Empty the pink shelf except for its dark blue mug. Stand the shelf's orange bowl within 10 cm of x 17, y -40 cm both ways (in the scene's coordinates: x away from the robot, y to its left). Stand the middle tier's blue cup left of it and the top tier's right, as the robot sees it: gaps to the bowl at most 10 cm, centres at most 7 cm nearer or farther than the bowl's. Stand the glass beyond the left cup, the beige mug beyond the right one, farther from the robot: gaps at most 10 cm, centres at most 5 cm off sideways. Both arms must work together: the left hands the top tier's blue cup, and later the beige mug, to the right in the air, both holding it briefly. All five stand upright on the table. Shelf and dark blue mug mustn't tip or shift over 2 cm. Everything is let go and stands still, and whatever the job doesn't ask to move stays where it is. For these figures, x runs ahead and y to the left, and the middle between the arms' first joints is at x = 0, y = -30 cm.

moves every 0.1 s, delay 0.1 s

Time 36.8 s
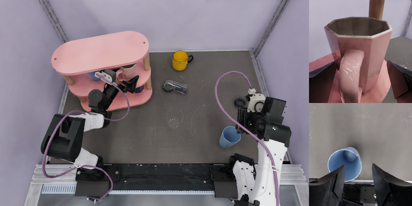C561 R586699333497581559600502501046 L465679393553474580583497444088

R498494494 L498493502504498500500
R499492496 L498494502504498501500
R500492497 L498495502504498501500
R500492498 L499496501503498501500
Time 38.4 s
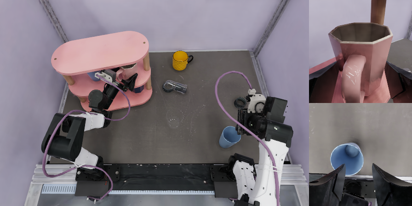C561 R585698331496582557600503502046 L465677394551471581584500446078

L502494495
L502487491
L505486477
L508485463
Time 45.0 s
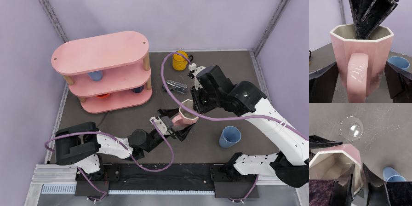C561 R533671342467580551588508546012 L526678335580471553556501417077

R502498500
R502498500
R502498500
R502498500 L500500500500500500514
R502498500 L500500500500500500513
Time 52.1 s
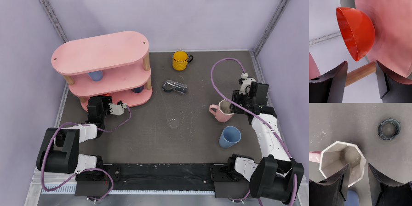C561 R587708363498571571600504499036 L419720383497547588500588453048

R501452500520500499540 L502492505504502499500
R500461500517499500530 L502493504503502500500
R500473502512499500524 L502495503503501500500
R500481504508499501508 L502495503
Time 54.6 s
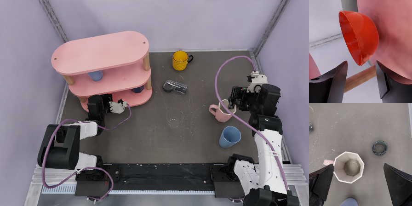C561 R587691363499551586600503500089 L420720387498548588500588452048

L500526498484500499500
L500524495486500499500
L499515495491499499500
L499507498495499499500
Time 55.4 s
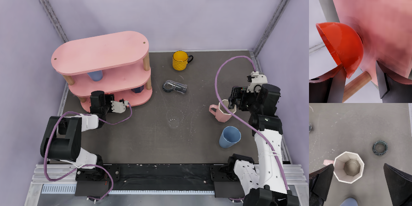C561 R587691363499551586600503500089 L420728387499561579499579439048

hold
hold
hold
hold
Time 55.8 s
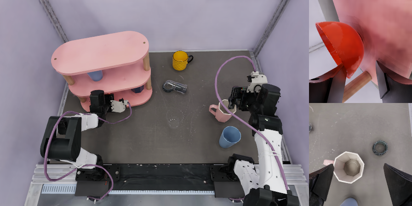C561 R587691363499551586600503500089 L420728387498562578499578438048

hold
hold
hold
L500499500500500500468
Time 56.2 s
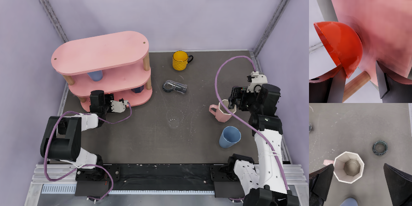C561 R587691363499551586600503500089 L420728387498563578500578437048

L500499500500500500468
L500499500500500500476
hold
hold
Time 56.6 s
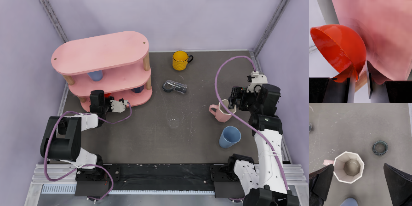C561 R587691363499551586600503500089 L420728387498563578500578437016

hold
hold
L500499500500500500484
L500499500501500500484
L500498501501500500490
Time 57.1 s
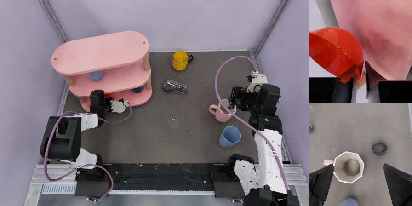C561 R587691363499551586600503500089 L420728387498564577500577436008

L500497502502500500495
L500497502502500500495
L500497502502500500495
L501495492
L501492482
L501492464
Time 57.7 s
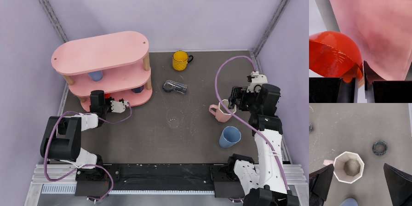C561 R587691363499551586600503500089 L420728386499563578500578437006

L501496450
L502504439
L501509434495499501495
L508510435493502501495
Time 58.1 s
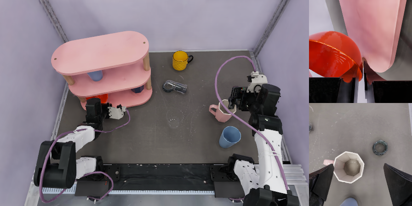C561 R587691363499551586600503500089 L420722374500557582501582443006

L512510438491503502495
L526514441486509504495
L537520441482514506494
L549519447480521508494
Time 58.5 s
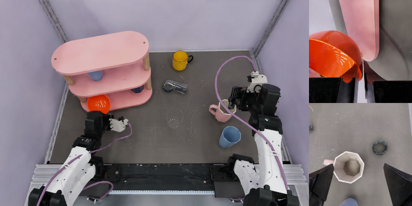C561 R587691363499551586600503500089 L428718359508556583497583444006

L552515451479524510494
L554509456480525512494
L556503460483526513494
L557500462485526514494
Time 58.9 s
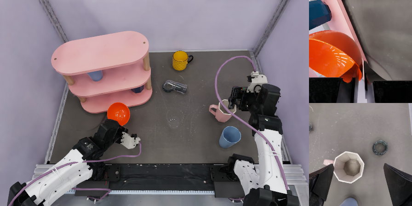C561 R587691363499551586600503500089 L450719345531569566473573437006

L558498464488526514494
L559496466491526513494
L561494466493526513494
L563494465494526513494
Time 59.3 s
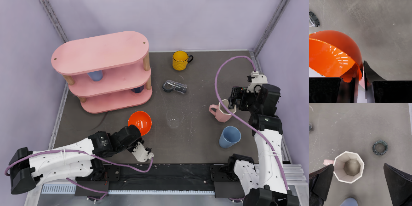C561 R587691363499551586600503500089 L472718333540580544445559442006

L566494464495527512495
L569496468495527512495
L569499471495527512495
L570504482495523513495
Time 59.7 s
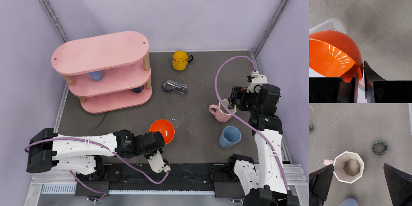C561 R587691363499551586600503500089 L495715323542586528426550455006

L570508490495521513495
L564513499495517512495
L558517503495514512495
L545523504495511512495
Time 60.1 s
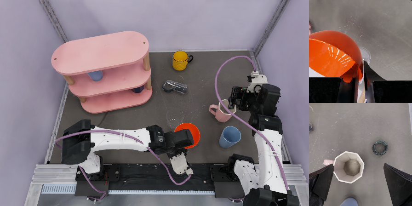C561 R587691363499551586600503500089 L520716321539590517416543467006

L537526506496509512495
L521533504497507511495
L509537501498506510495
L498536498498505509495
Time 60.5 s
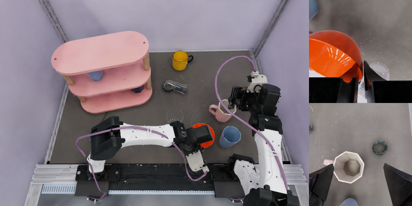C561 R587691363499551586600503500089 L534723324535593512412537470006

L497531497499505506495
L497525498499504504495
L495522498500503503495
L492520498500503504495
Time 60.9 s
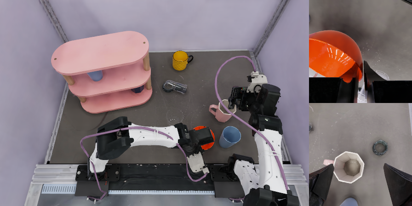C561 R587691363499551586600503500089 L536729324533594510410534472006

L491519498500503505495
L491516498499503506495
L491515498499502506495
L490515498499502506495
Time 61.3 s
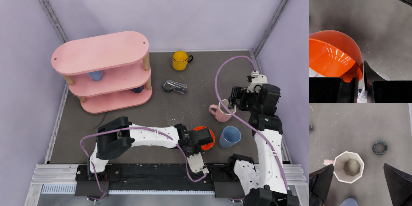C561 R587691363499551586600503500089 L536730324534594510411535472006

L490514498500502506495
L491512498500502505495
L491510498500502504495
L493506498500501503495
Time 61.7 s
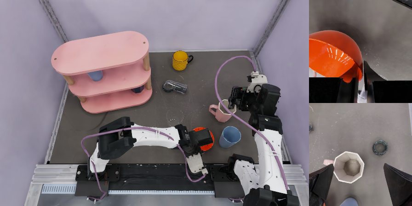C561 R587691363499551586600503500089 L535732324531594509409533473006

L496503499
hold
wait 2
L499500499500500501525
L499500499500500501525
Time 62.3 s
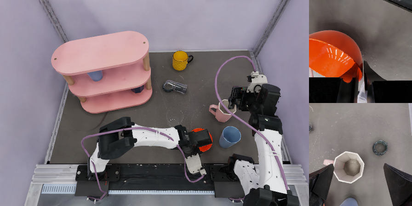C561 R587691363499551586600503500089 L534734323530595509409531474007

L499500500500500501522
hold
hold
L502499500
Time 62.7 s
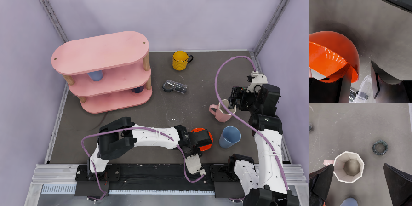C561 R587691363499551586600503500089 L533734323529595509408530474030

L502498500
L500485500
L498472499
L488453503500493495500
L479436507500487491500
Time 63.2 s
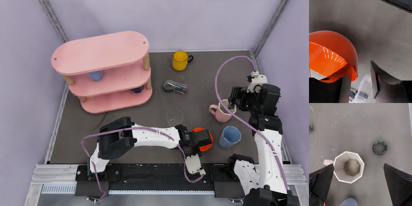C561 R587691363499551586600503500089 L532733323527596509408528474030

L465432515500476484500
L455438523500468481500
L446457528499462480500
L449469531499459480500
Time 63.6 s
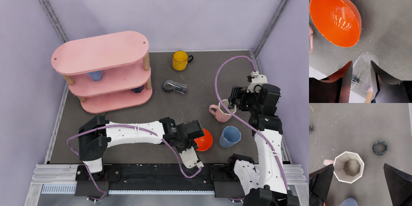C561 R587691363499551586600503500089 L523715326537592513418539458030

L454474531500458477500
L457471532501458475500
L459469532502459472500
L459468533503459471500
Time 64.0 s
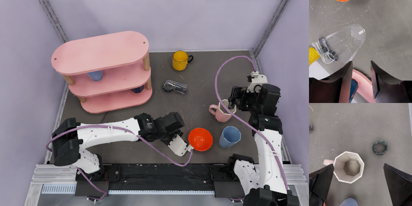C561 R587691363499551586600503500089 L507709334543586527446549432030

L459469533504459470500
L458470533505460469500
L458470533506460469500
L457470533506461468500
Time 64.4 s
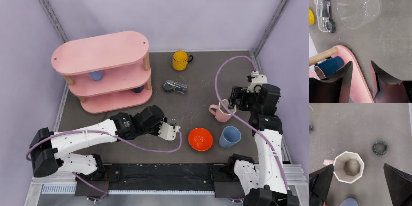C561 R587691363499551586600503500089 L492702343548575546486558420030

L458469533508461467513
L457469533509462467513
L456470532510463466520
L455469532511464466511
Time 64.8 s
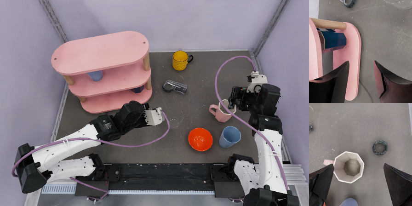C561 R587691363499551586600503500089 L478695351545560566529560425043

L454468531513465465518
L454467530515466465511
L453466530517467465518
L452465530518467465511
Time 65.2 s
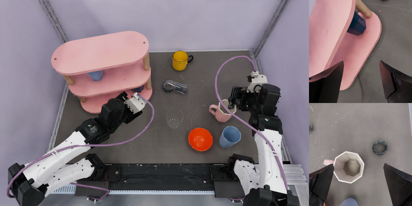C561 R587691363499551586600503500089 L463690359533543584566553446064

L451463530521468465517
L450461529523469465511
L448461529525471466514
L447459529528472467507
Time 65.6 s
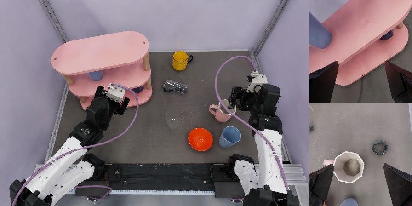C561 R587691363499551586600503500089 L447684367513525596590537478083

L449460530529475469505
L454462531529478472500
L466467531526484478500
L476476531522489484500
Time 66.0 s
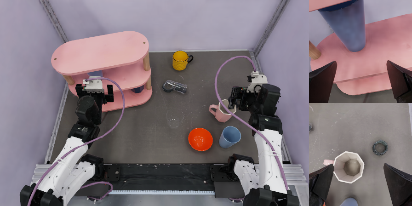C561 R587691363499551586600503500089 L430677376489506599598515510088

L487481525518493489500
L492482519516496492500
L496477510515498494500
L496477504513498495500
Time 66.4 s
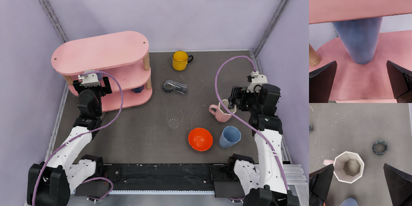C561 R587691363499551586600503500089 L426679385482501598598507518088

L497480500511499496500
L498482499509499496500
L498485499508499496500
L498486499508499497500
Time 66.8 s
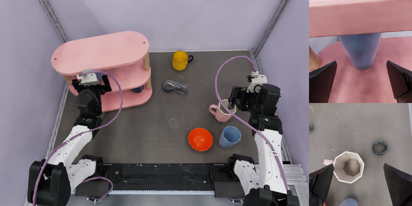C561 R587691363499551586600503500089 L425677386481497598598505519088

L498487499507499497500
L498490498506499498500
L498495498503499499500
L498498498
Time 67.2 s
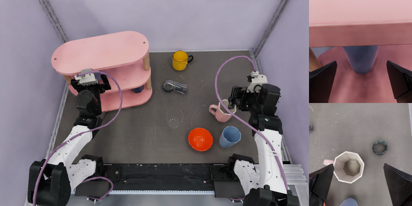C561 R587691363499551586600503500089 L425674386481492598598501519088

hold
hold
L500502500
L500503500
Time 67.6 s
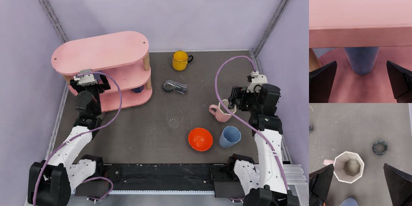C561 R587691363499551586600503500089 L425673386480491598598501520088

L500503500
L500503500
L500503500
L500502500
L500502500
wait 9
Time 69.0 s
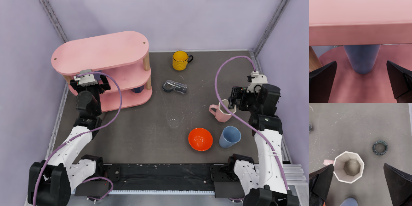C561 R587691363499551586600503500089 L425673386480491598598501520088

hold
L500502504
L500503509
L500504510
L499501510
L499494507504500499500
L499489504505500499500
